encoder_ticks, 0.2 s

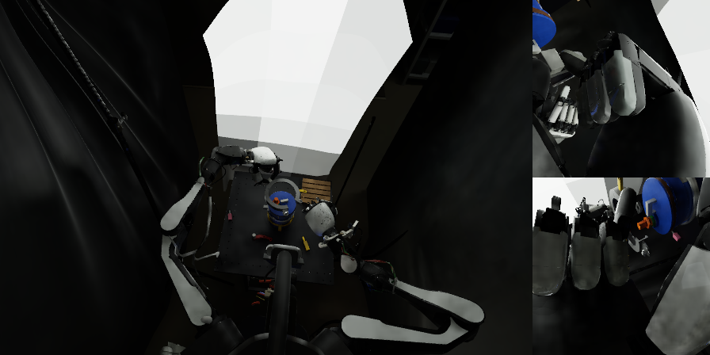R joints -18 -35 21 -132 -30 18, 402 -141 215, 41 15 -90, -63 -67 -40, 63, tips 35 117 71, 40 29 77, 22 74 4, 36 74 -10, 49 73 -28. L joints -4 -79 111 -65 53 123, 532 67 206, -45 -46 -77, 69 -73 3, 11, tips 24 -89 81, 24 -49 83, 23 -73 23, 40 -70 13, 57 -68 2. Camera -108 38 1168, 56 4 -83, 11 -99 3
1847,1653,2283,546,1711,2254,63,35,117,71,40,29,77,22,74,4,36,74,-10,49,73,-28,1998,1151,3309,1311,2648,3453,11,24,-89,81,24,-49,83,23,-73,23,40,-70,13,57,-68,2

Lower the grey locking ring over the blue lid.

1847,1653,2283,546,1711,2254,70,35,116,71,40,29,77,22,74,4,36,74,-10,49,73,-28,2062,1123,3342,1236,2650,3514,0,24,-89,81,24,-49,83,23,-73,23,40,-70,12,57,-68,2
